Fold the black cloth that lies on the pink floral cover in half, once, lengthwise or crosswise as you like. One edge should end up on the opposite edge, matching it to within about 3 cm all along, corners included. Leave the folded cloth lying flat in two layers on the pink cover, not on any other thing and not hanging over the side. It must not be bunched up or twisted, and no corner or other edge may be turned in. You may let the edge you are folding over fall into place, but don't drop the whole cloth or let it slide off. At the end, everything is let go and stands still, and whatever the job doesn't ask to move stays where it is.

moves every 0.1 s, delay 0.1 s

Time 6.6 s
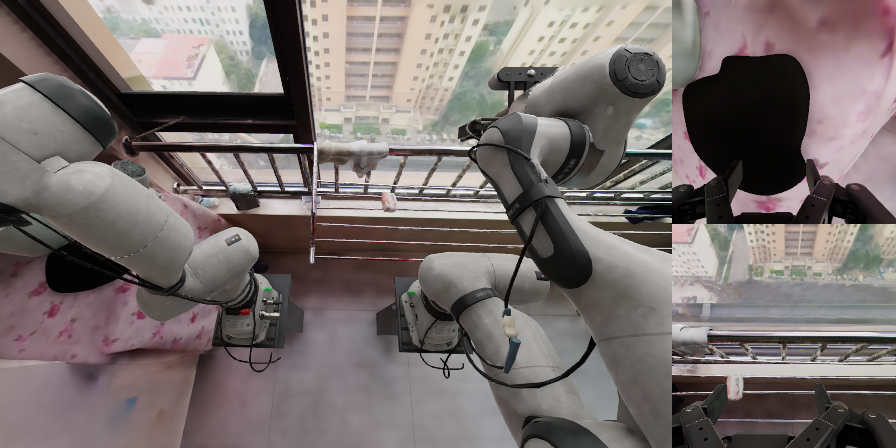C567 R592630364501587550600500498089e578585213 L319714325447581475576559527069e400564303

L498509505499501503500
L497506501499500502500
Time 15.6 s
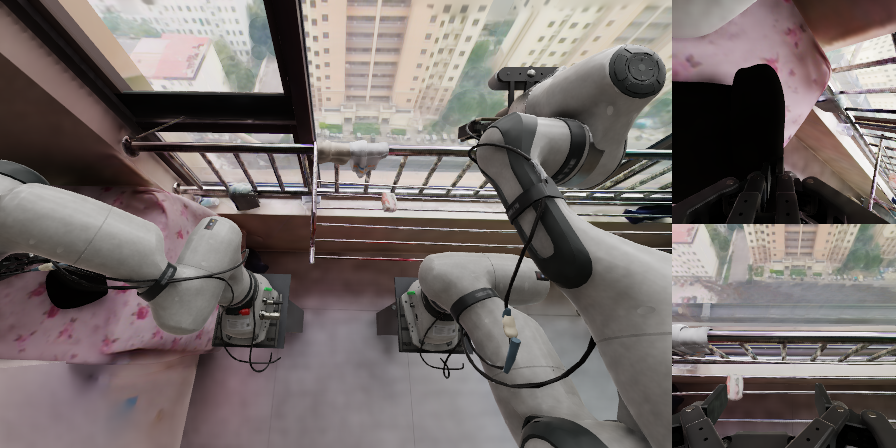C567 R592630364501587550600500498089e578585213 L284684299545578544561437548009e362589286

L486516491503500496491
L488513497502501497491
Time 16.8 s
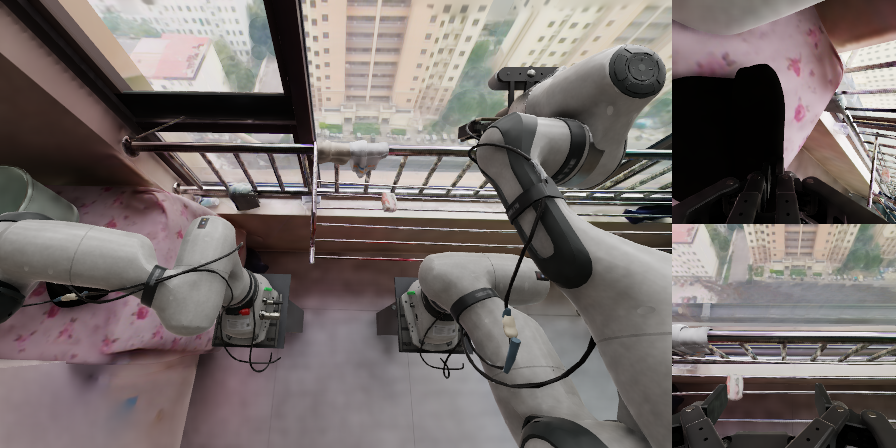C567 R592630364501587550600500498089e578585213 L274696291550572547557431544009e349614276

L494504496
L494504494
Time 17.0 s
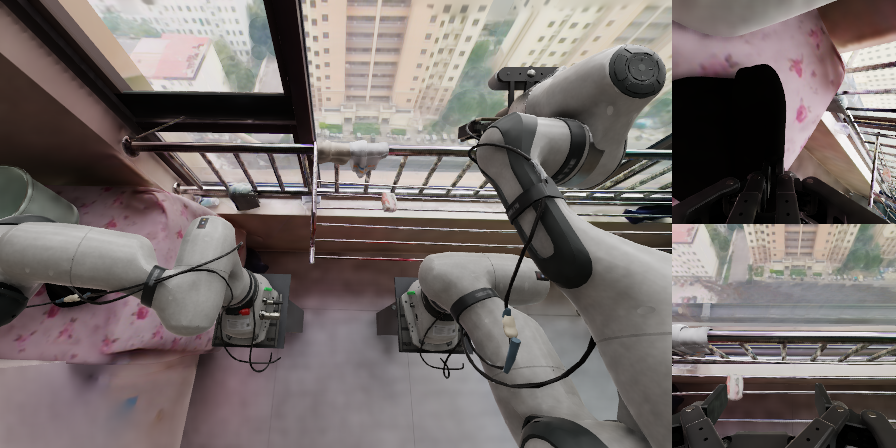C567 R592630364501587550600500498089e578585213 L272696291551572547558431544009e349616276

L495503493500499500492
L500500500500500500492
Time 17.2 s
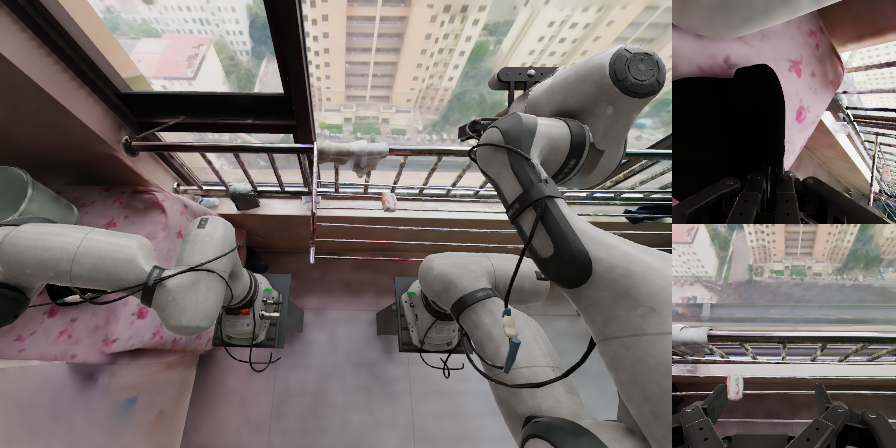C567 R592630364501587550600500498089e578585213 L272696292551573546558431544009e349618276

L500500500500500500492
L502500503
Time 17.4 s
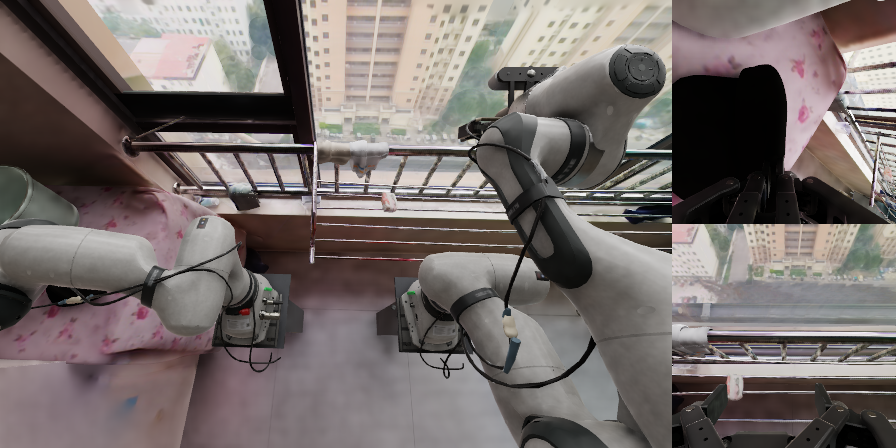C567 R592630364501587550600500498089e578585213 L272696292551572547558431544009e349618276

L499501502
L500502501
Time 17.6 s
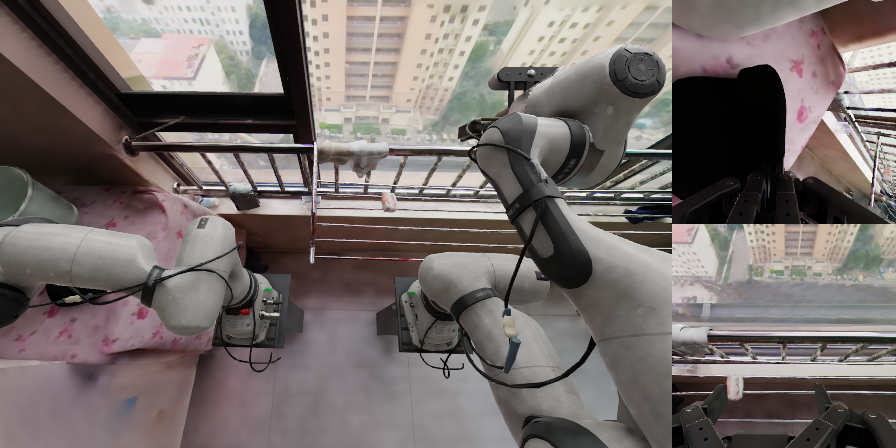C567 R592630364501587550600500498089e578585213 L272696292551573546558432544009e349617276

L500501501
hold
L497501498500499502492
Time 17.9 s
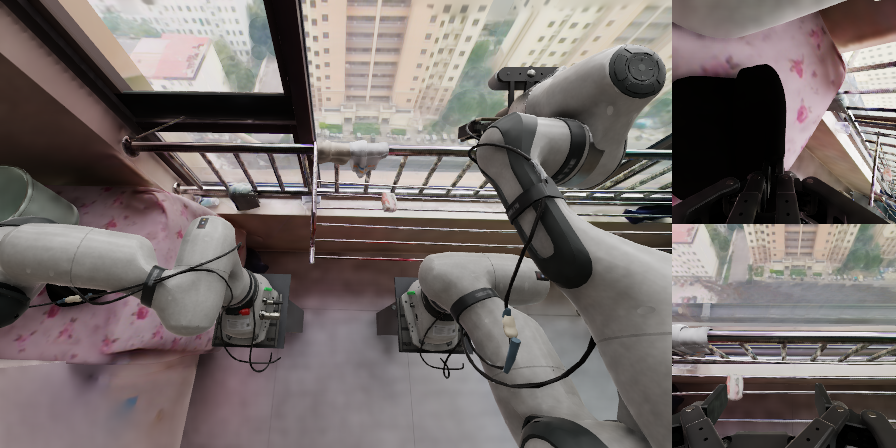C567 R592630364501587550600500498089e578585213 L272696292551573546558432544009e349617276

L494503495499499503492
L493504493498499504492
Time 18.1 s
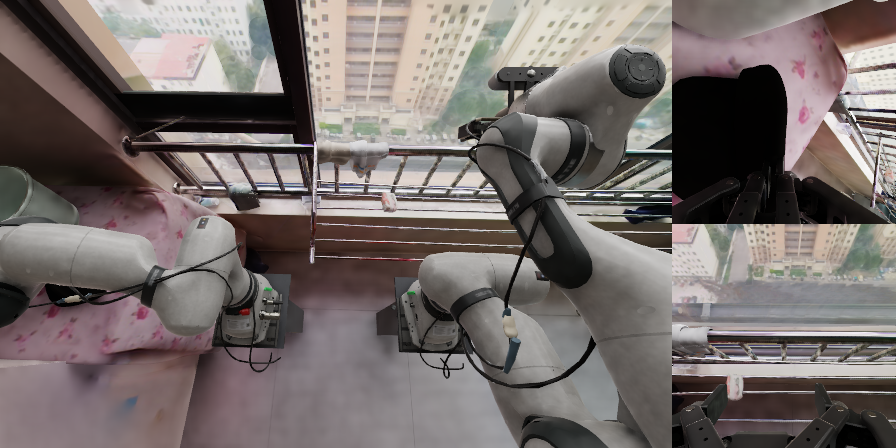C567 R592630364501587550600500498089e578585213 L271696291549574546559433545009e349617276

L493506494498500504492
L493507494497500504492
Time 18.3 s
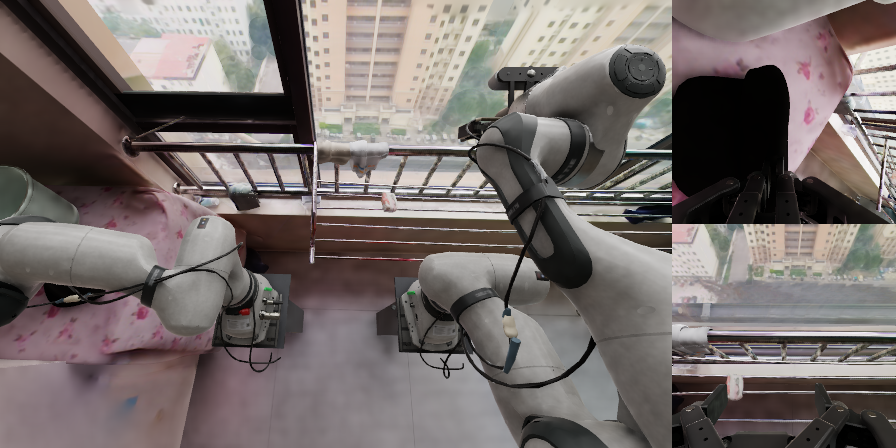C567 R592630364501587550600500498089e578585213 L269697290546576545561436547009e349616276

L493509494496500504492
L493509494496501505492
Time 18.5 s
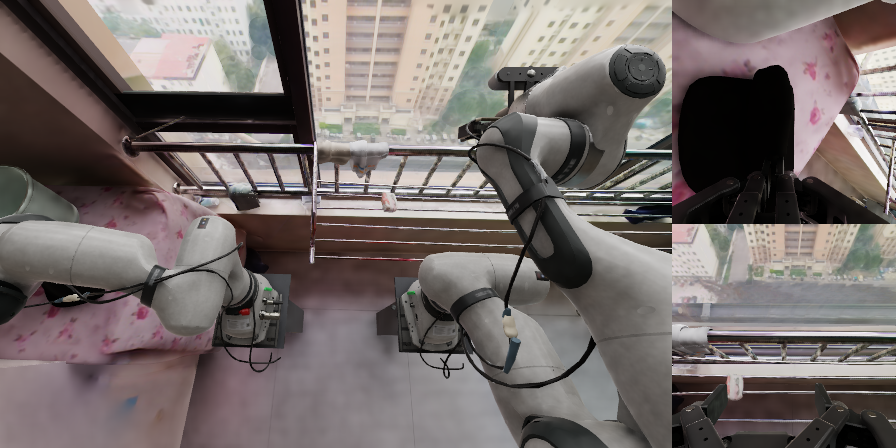C567 R592630364501587550600500498089e578585213 L268698288544578544562438548009e349614277

L494509495497501504492
L494508495497500503491
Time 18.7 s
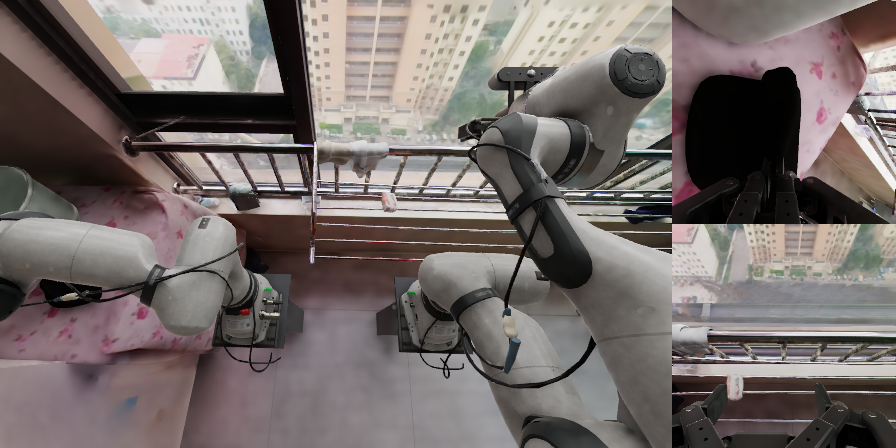C567 R592630364501587550600500498089e578585213 L267698288543580542564440549009e350614278

L493509494497500504491
L493509494497500504491
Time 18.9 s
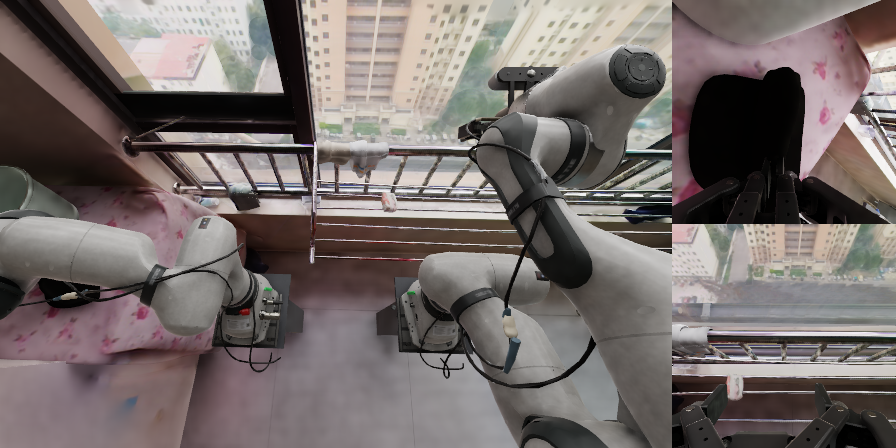C567 R592630364501587550600500498089e578585213 L266699287541582541565443550009e350613278

L495509495497500504491
L498508498
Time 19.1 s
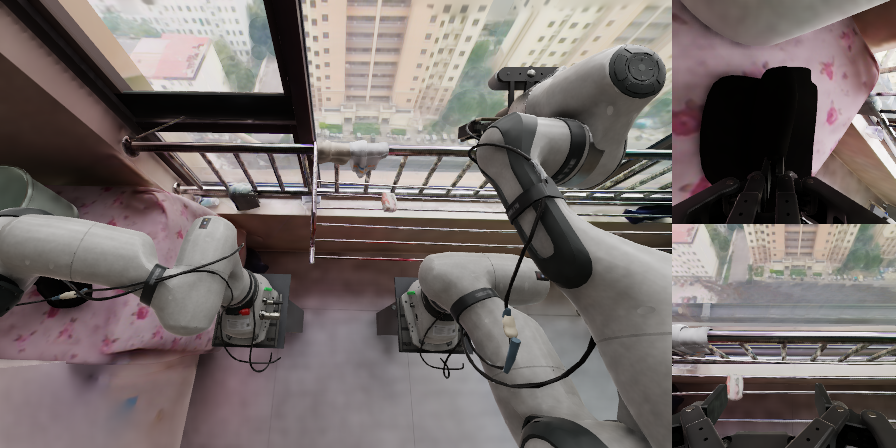C567 R592630364501587550600500498089e578585213 L264700286538584539567446551009e350612279

L500505500
L501503500
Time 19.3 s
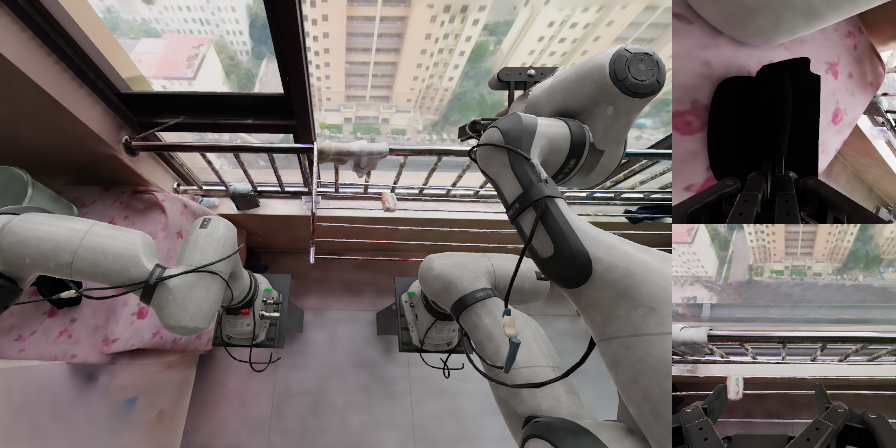C567 R592630364501587550600500498089e578585213 L264701286538584539567446551009e350611279

L500503499
L500500500
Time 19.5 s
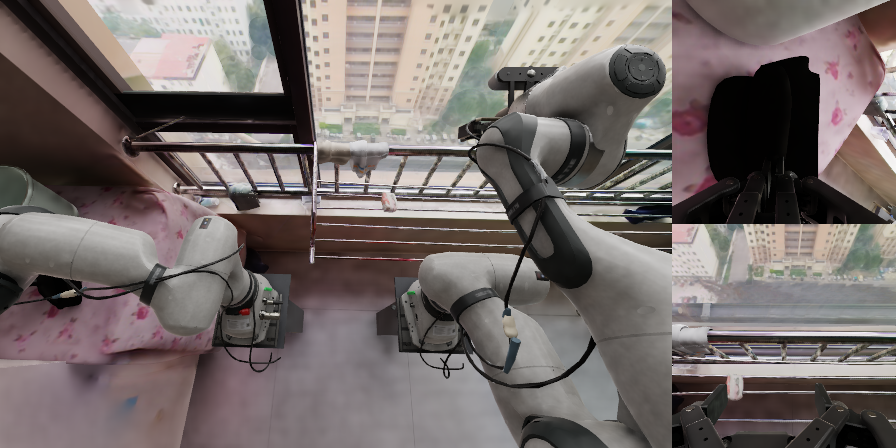C567 R592630364501587550600500498089e578585213 L264701286538584539567446551009e350611279

hold
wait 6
L499501498500500500540
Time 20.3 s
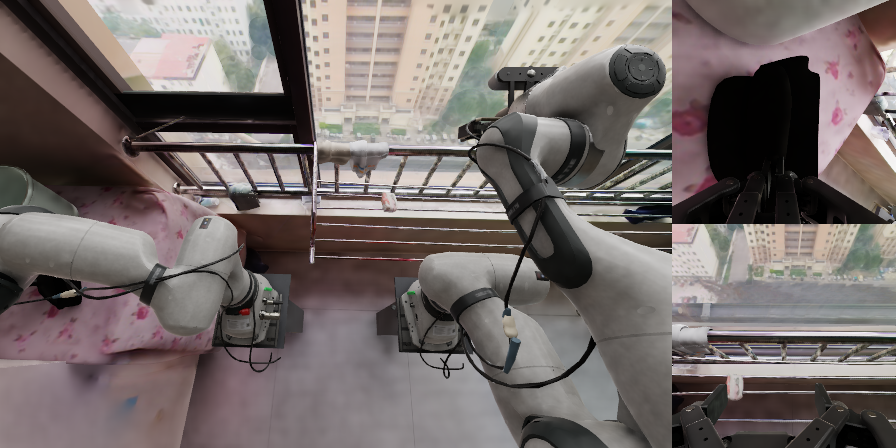C567 R592630364501587550600500498089e578585213 L264701286538584539567447551009e350611279

L497501496500500500540
L495502495499500500540
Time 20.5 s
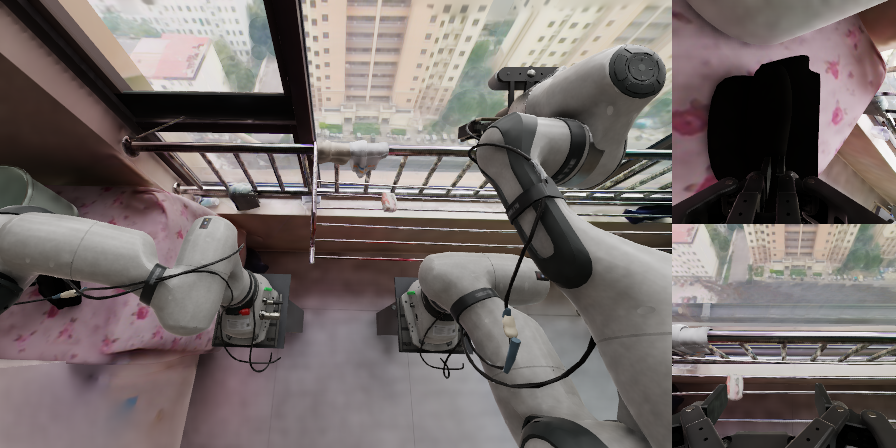C567 R592630364501587550600500498089e578585213 L264701285537584538567447551020e350612279

L494503495499500501540
L494503496499500502540
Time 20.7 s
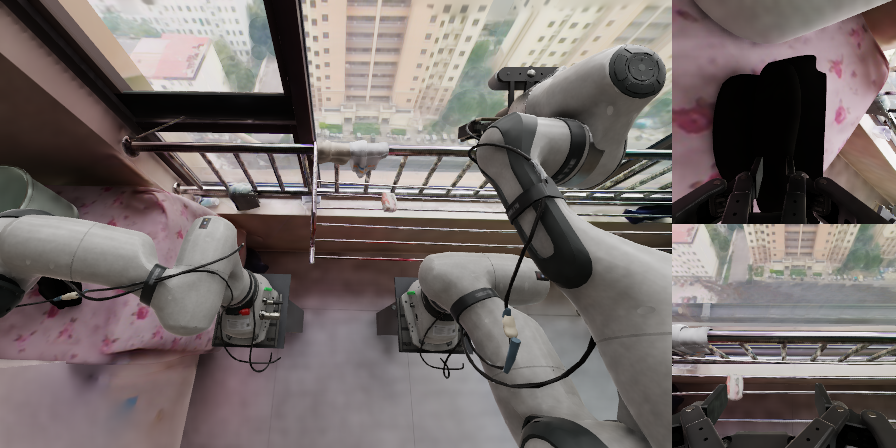C567 R592630364501587550600500498089e578585213 L263702284537585537568448552037e350613278

L494502496498500503532
L496499497497500504523
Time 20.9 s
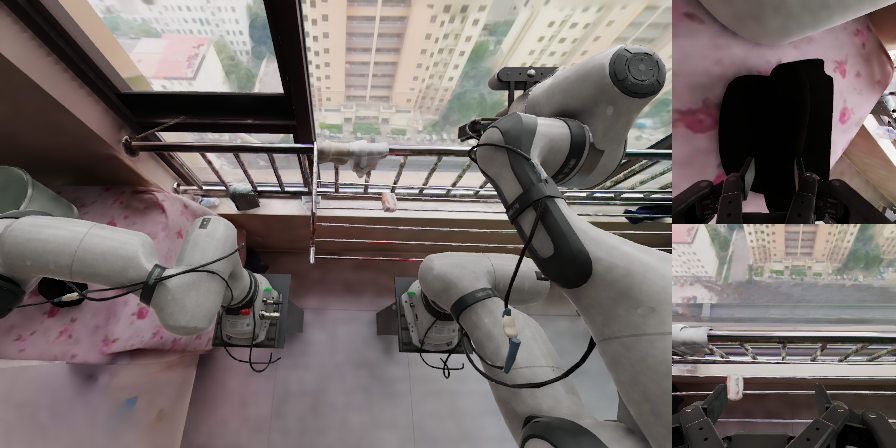C567 R592630364501587550600500498089e578585213 L261702283535586536568450553054e350613279

L499496500496500506514
L507486496495500507505
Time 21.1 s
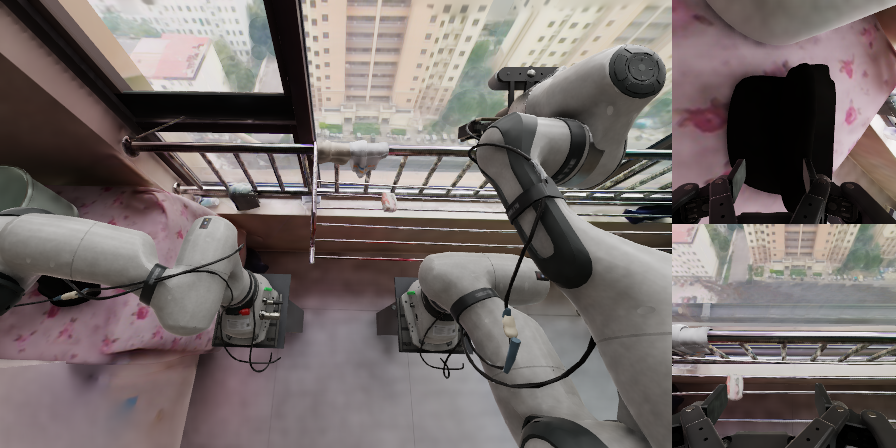C567 R592630364501587550600500498089e578585213 L260701282532589534570454554069e351609281

L514480491494500508500
L526469488493500510500
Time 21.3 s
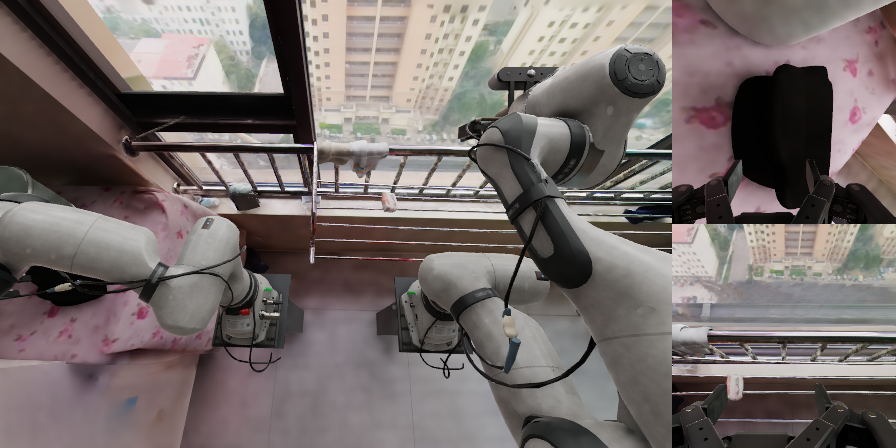C567 R592630364501587550600500498089e578585213 L262698281528591531572459556069e354602284

L535463489492500511500
L542460493492501511500
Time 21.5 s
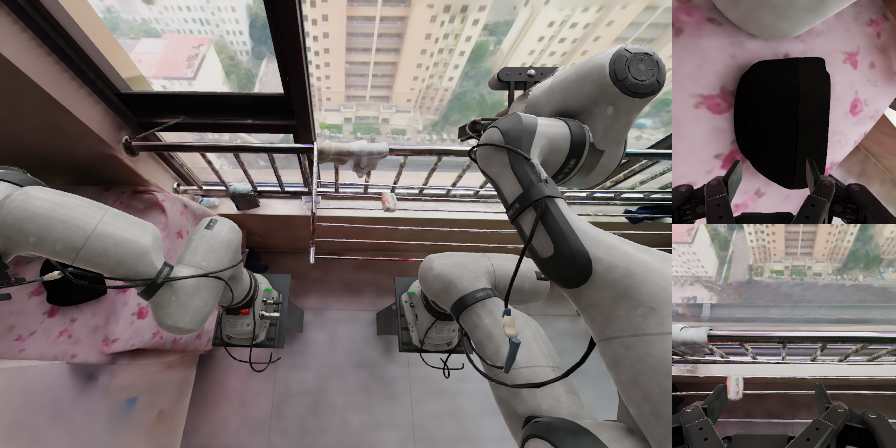C567 R592630364501587550600500498089e578585213 L269689278519595524575470558069e366585288

L541462493492501511500
L524481496495500507500
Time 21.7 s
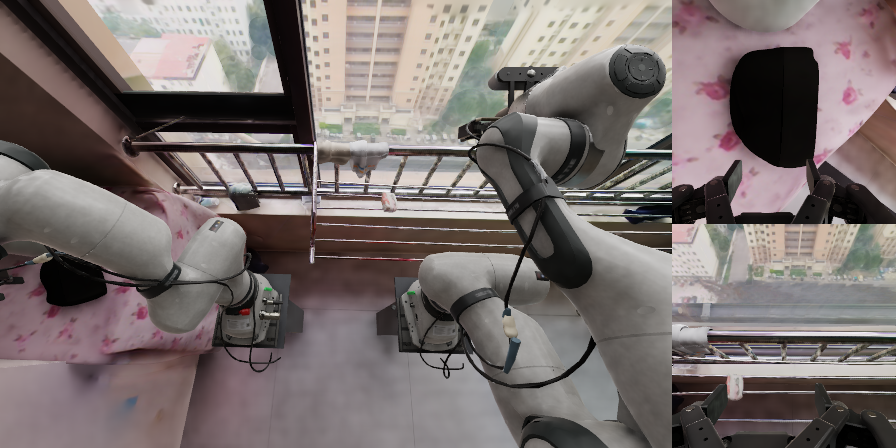C567 R592630364501587550600500498089e578585213 L277680276512598518578480559069e378573289

L509497500
L497506500
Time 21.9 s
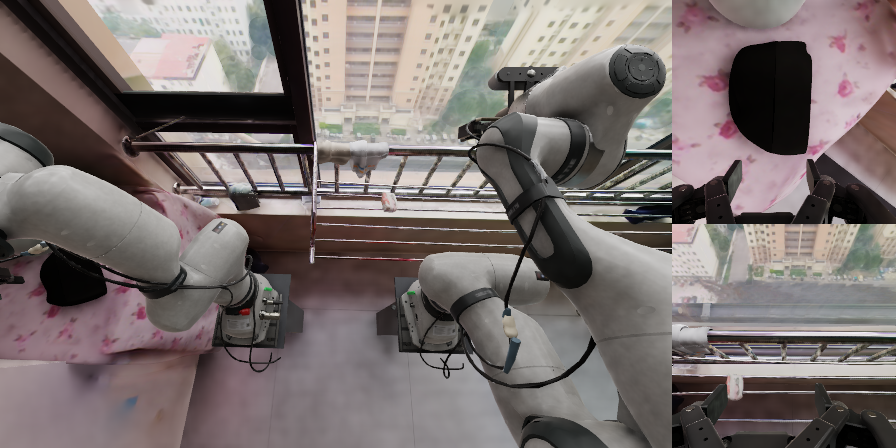C567 R592630364501587550600500498089e578585213 L280678276509598517578482560069e383570289

L497504501
L499498501
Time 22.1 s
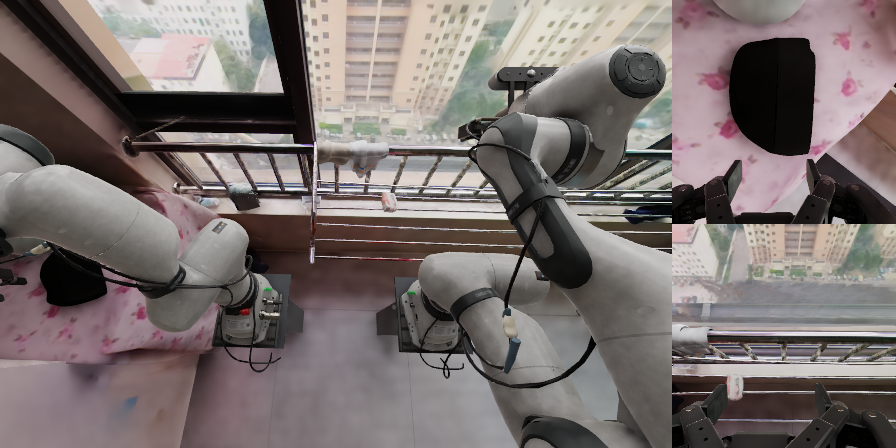C567 R592630364501587550600500498089e578585213 L279680276510598516578483560069e382570289

L500498500
hold
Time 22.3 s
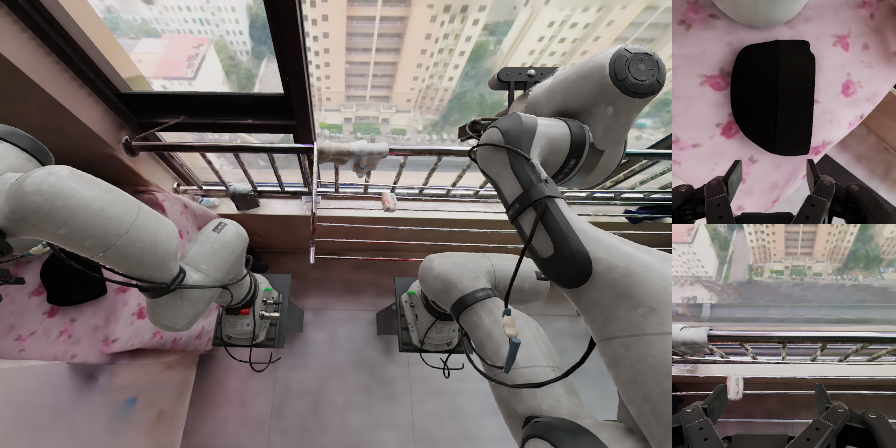C567 R592630364501587550600500498089e578585213 L279679276509598517578482560069e382570289

hold
hold
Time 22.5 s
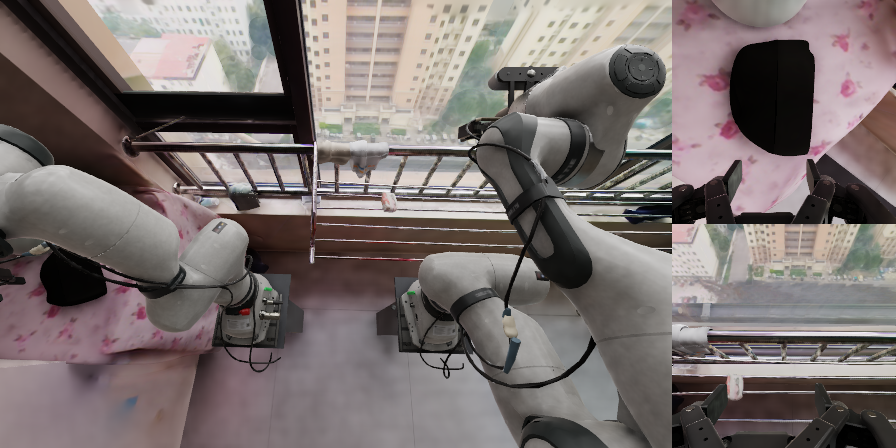C567 R592630364501587550600500498089e578585213 L279679276509598517578482560069e382570289

hold
hold
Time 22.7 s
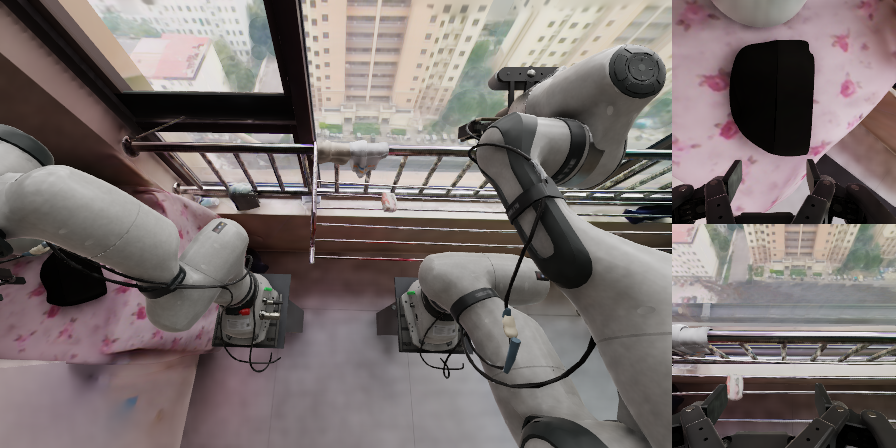C567 R592630364501587550600500498089e578585213 L279679276509598517578482560069e382570289

hold
hold
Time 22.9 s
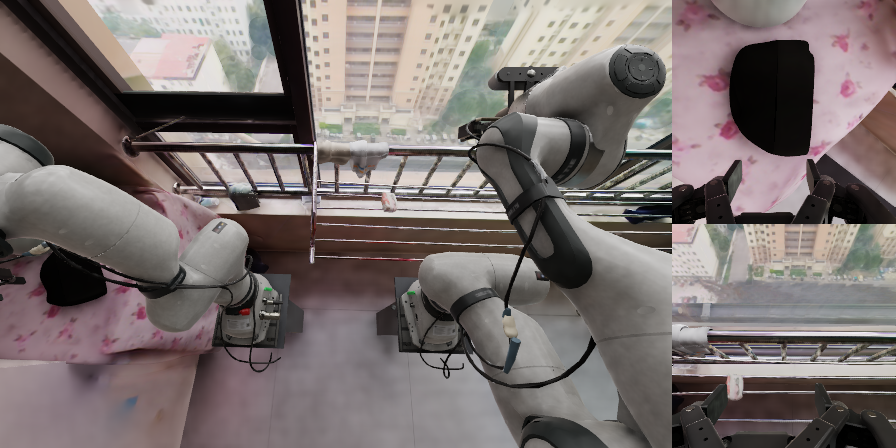C567 R592630364501587550600500498089e578585213 L279679276509598517578482560069e382570289

hold
hold
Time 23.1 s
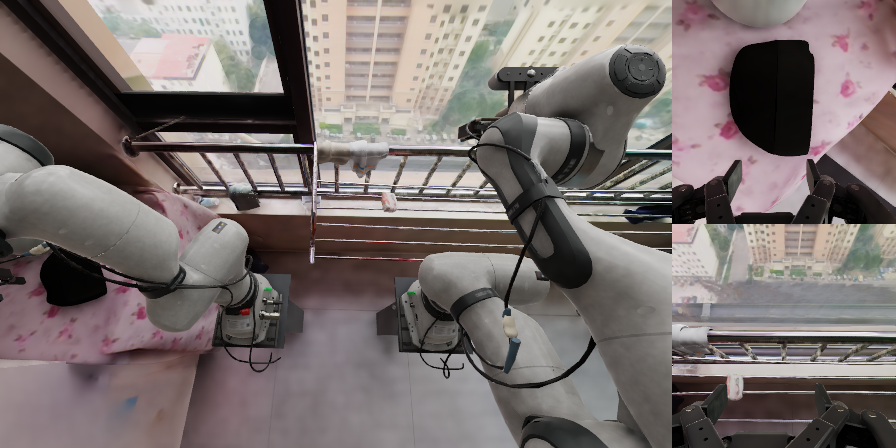C567 R592630364501587550600500498089e578585213 L279679276509598517578482560069e382570289

hold
hold
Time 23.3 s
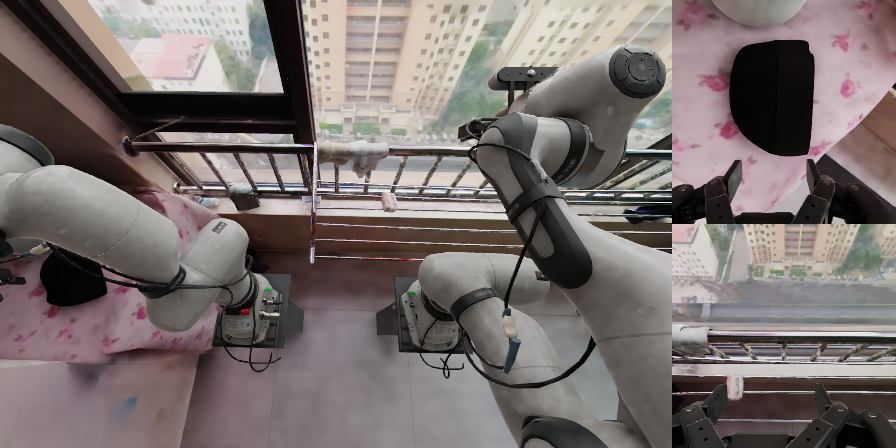C567 R592630364501587550600500498089e578585213 L279679276509598517578482560069e382570289

hold
hold
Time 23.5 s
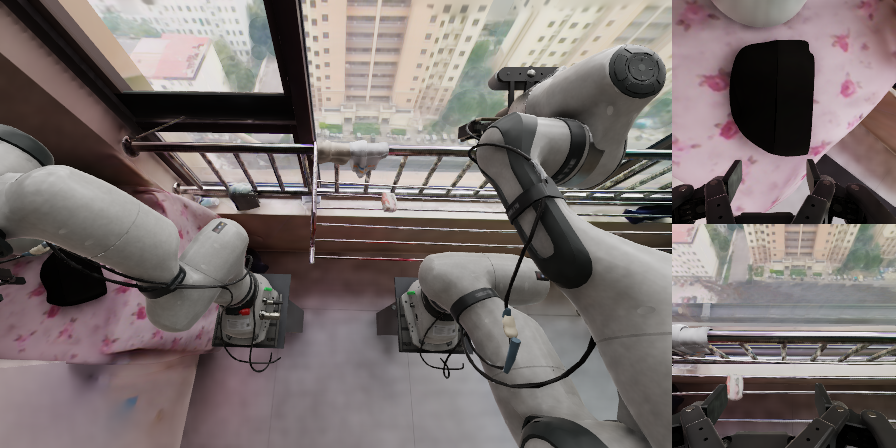C567 R592630364501587550600500498089e578585213 L279679276509598517578482560069e382570289

hold
hold
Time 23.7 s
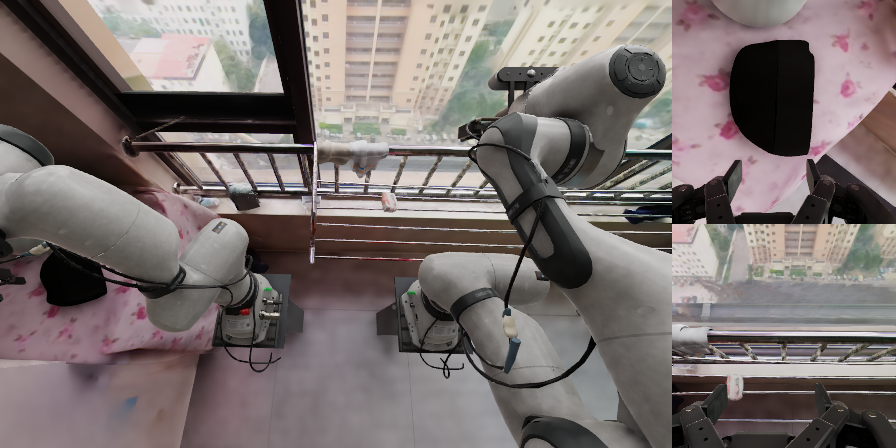C567 R592630364501587550600500498089e578585213 L279679276509598517578482560069e382570289

done
